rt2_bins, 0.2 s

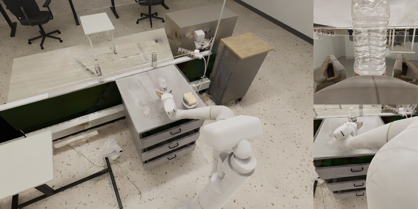R 797 45 102, 99 -11 -13, 11 99 0, 119. Camera -174 435 1138, 62 -21 -76, -32 -95 0

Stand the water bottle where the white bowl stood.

0 114 129 131 128 128 128 75
